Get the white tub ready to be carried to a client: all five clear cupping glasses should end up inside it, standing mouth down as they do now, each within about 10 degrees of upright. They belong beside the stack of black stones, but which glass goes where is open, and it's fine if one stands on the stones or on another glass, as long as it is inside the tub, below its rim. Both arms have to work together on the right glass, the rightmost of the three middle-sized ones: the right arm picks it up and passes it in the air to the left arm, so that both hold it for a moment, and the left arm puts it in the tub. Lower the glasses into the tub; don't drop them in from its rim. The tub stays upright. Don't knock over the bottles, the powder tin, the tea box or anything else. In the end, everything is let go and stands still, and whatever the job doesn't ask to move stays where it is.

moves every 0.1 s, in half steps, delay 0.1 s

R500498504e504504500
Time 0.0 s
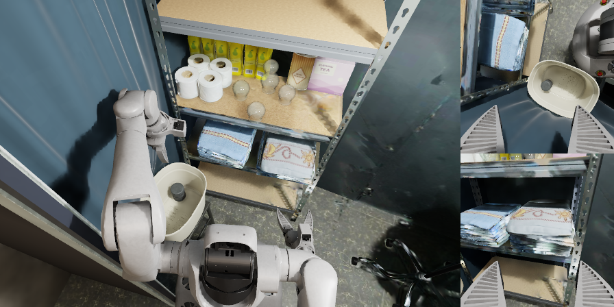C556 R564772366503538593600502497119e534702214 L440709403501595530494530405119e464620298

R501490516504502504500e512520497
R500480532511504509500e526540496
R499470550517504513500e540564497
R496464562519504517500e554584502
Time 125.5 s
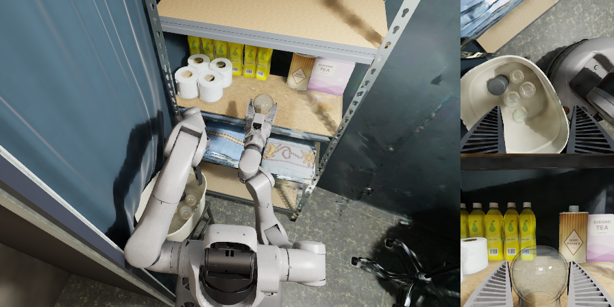C556 R532704456523502597597501477093e528765329 L454785414497599484562490422113e476655359

R493514456
R488514441498500498500e477510449
R483518429e476512437
R491520456
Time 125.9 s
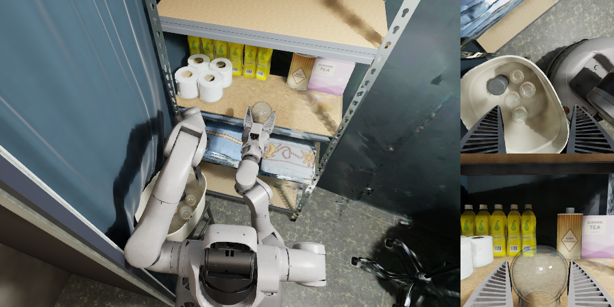C556 R529705445522501597597500478093e526768321 L454785414497599484562490422113e476655359

R488534469496494500500
R477546461496490500500
R467556454496488500500e525532418
R466566468498486500500e536532413
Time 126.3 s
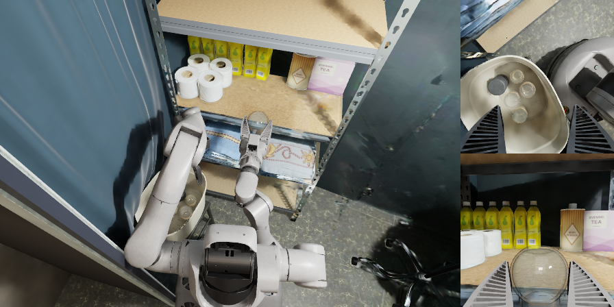C556 R525710437517502598598501483093e527771311 L454785414497599484562490422113e476655359

R469574482498484500500
R469580486498484498500
R483554491498490498500
R485554493498490498500
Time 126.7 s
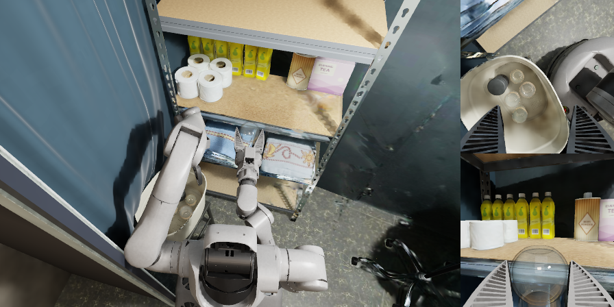C556 R517722433506502600600501494093e536777297 L454785414497599484562490422113e476655359

R476560494498486500500
R469576492498482498500
R484554493498490498500
R484556493498490498500
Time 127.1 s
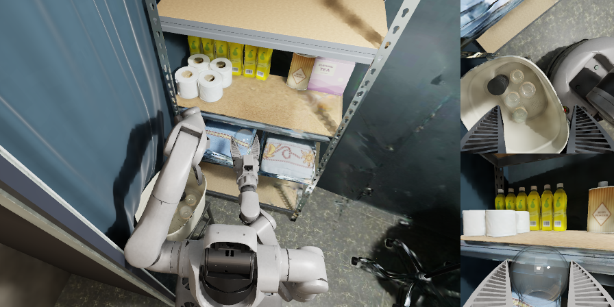C556 R512731432496502600600501504093e546778288 L454785414497599484562490422113e476655359

R474562494498486500500
R469578492498482498500
R482554493498490498500
R484554493498490498500
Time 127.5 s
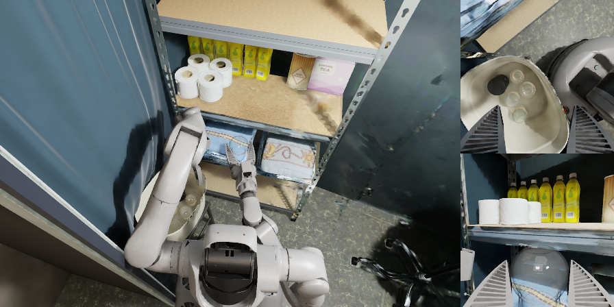C556 R506741430487502599599501513093e554778280 L454785414497599484562490422113e476655359

R473560492498486500500
R469576490498482498500
R484550493498490498500
R484550495498490498500
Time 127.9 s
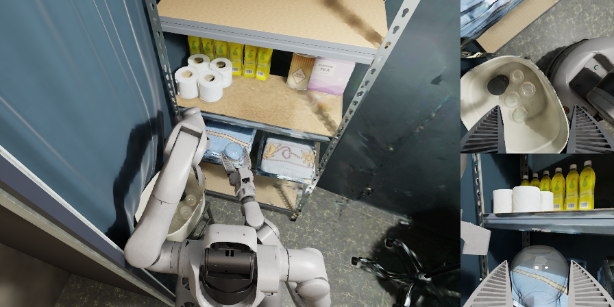C556 R500752429477503597597501523093e561777276 L454785414497599484562490422113e476655359

R474560494500486500500e540492493
R471576492500482498500e546492495
R484548493500488498500
R484548495498490498500
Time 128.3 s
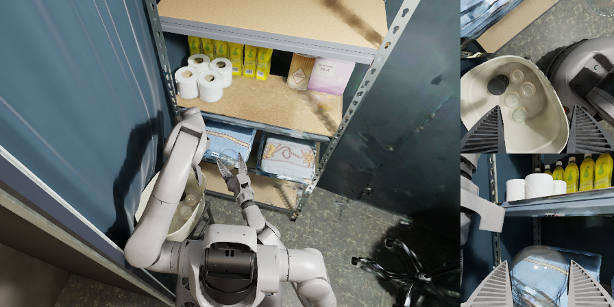C556 R495762427467502594594501533093e567776274 L454785414497599484562490422113e476655359

R476558494498486500500
R469572492498484498500
R484546495500490498500
R480544495500488500500
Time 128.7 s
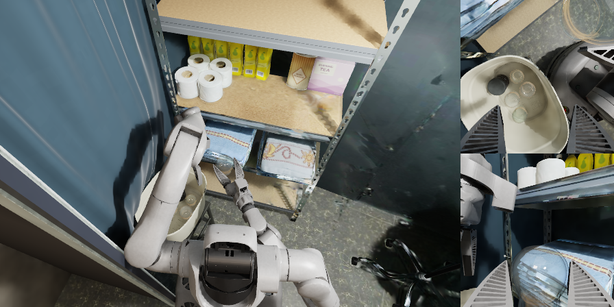C556 R490772426459503591591501541093e570775275 L454785414497599484562490422113e476655359

R470554494500484500500
R465568492500482498500
R482542495500490500500
R478540495500490500500
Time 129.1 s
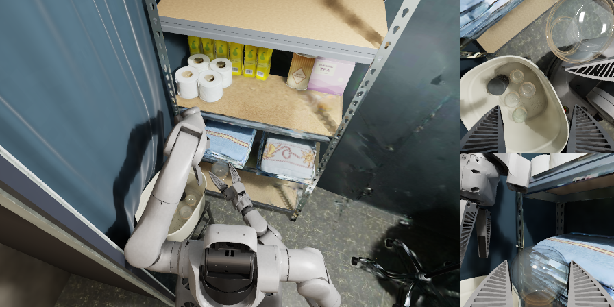C556 R484782424450503586586501550093e572775277 L454785414497599484562490422113e476655359

R461548491500486500500e503504522
R455560491500484500500
R478534497502492500500
R470524496502494500500
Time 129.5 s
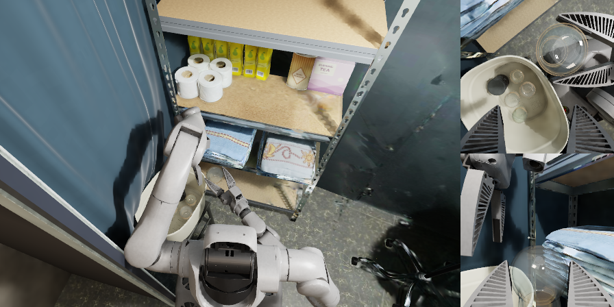C556 R477792422442503582582501558093e572776280 L454785414497599484562490422113e476655359

R447528489500492500500
R435536486500490498500
R462518495
R459506493
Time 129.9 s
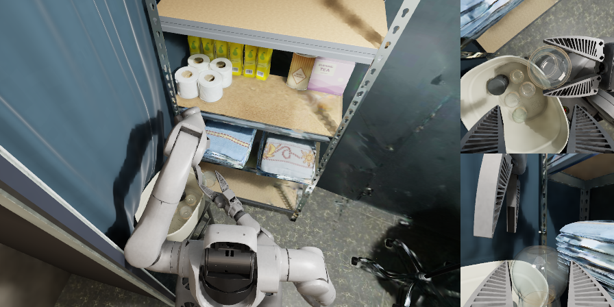C556 R468798420438504578579501562093e567777282 L454785414497599484562490422113e476655359

R441504488
R441506486
R453498493
R455492493
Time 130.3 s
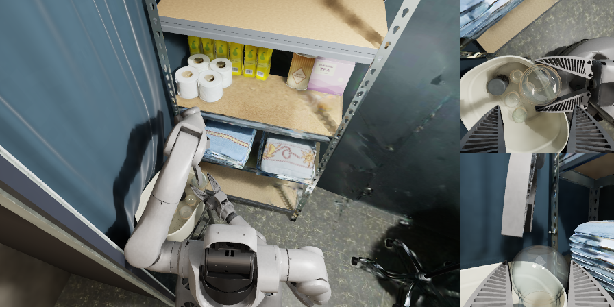C556 R458798417438503578578501562093e562778283 L454785414497599484562490422113e476655359

R464476494
R478462495
R490450499
R496452498e514500503
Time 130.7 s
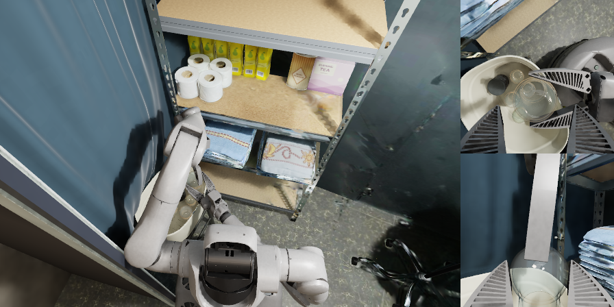C556 R452792417438503578578501562093e559778283 L454785414497599484562490422113e476655359

R502456498e516500505
R502456500
R502474500
R502492502
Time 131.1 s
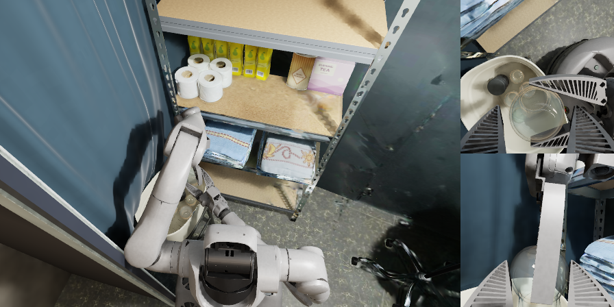C556 R451783416437503578578500563093e561778283 L454785414497599484562490422113e476655359

R504504504
R504504504
R504504504
R504504504
R504502504
R502502502
